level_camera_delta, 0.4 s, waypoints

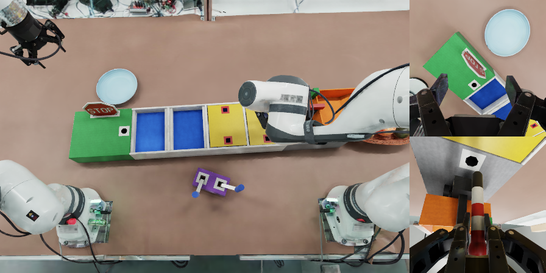R 335 828 426, 67 69 27, -38 1 93, 20. L -506 645 511, 0 100 0, 63 0 78, 75. Camera 1036, -2 94 34, 100 2 0

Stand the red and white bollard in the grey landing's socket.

R501510489499501503480 L500500500500500500501
